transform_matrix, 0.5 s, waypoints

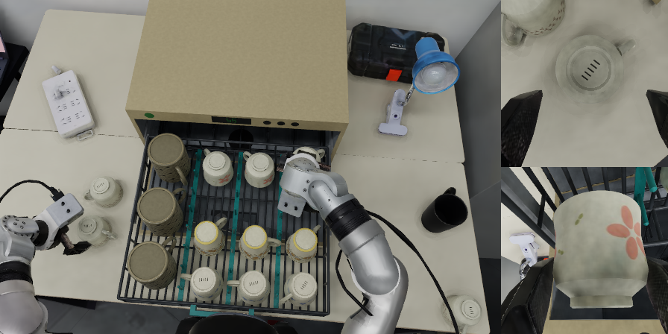R 433 -107 180, 55 -15 -82, 26 97 0, 63. L 278 372 76, 29 -31 -91, -71 -71 2, 78. Camera 78 -20 958, 40 3 -92, 7 -100 0
right matrix: -0.795 0.262 0.547 0.433 0.215 0.965 -0.150 -0.107 -0.567 -0.002 -0.824 0.180; gripper: 0.063
left matrix: 0.649 -0.705 0.286 0.278 -0.636 -0.709 -0.306 0.372 0.419 0.016 -0.908 0.076; gripper: 0.078

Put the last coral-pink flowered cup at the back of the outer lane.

right matrix: -0.800 0.262 0.540 0.431 0.212 0.965 -0.154 -0.109 -0.562 -0.008 -0.827 0.143; gripper: 0.046
left matrix: 0.638 -0.706 0.308 0.291 -0.628 -0.709 -0.323 0.365 0.446 0.012 -0.895 0.051; gripper: 0.079
